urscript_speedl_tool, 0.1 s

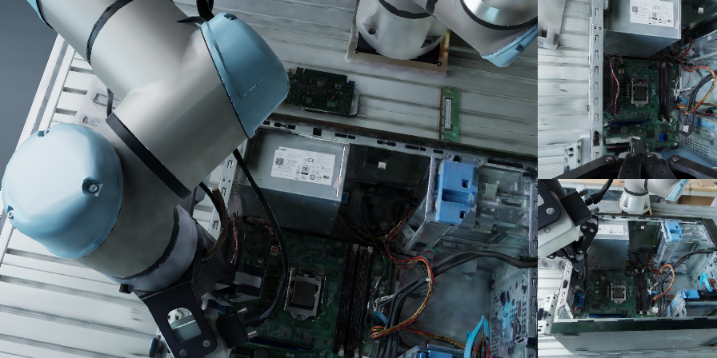R -45 650 131, 27 96 -3, 95 -27 -18, 0. Camera 896, 0 93 37, 100 0 0

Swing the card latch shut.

speedl(in_tool([-0.028, -0.296, 0.051, -0.49, -0.11, 0.01]), a=5)
rq_move(255)
